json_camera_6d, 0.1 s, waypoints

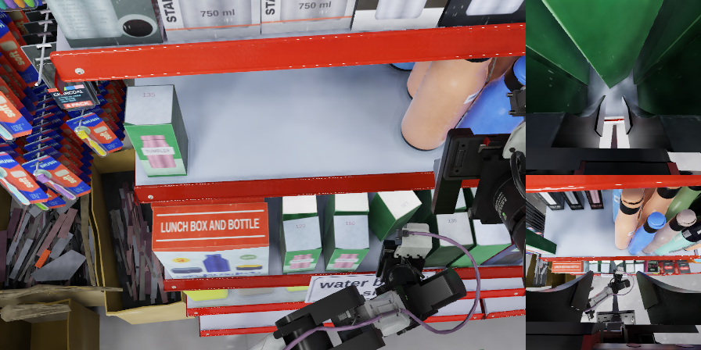R 246 -12 630, -4 -60 80, 100 -3 2, 87. L 275 158 1179, 2 -64 77, 100 4 1, 32. Camera 884, 0 -38 -93
{"right": {"position": [0.246, -0.012, 0.630], "rotation": [-0.015, -0.796, -0.605, 0.999, -0.035, 0.021], "gripper": 0.087}, "left": {"position": [0.275, 0.158, 1.179], "rotation": [0.030, -0.766, -0.642, 0.999, 0.035, 0.005], "gripper": 0.032}}

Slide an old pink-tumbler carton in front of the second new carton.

{"right": {"position": [0.245, -0.012, 0.630], "rotation": [-0.011, -0.800, -0.600, 0.999, -0.033, 0.026], "gripper": 0.087}, "left": {"position": [0.271, 0.155, 1.191], "rotation": [0.047, -0.773, -0.633, 0.999, 0.047, 0.016], "gripper": 0.014}}
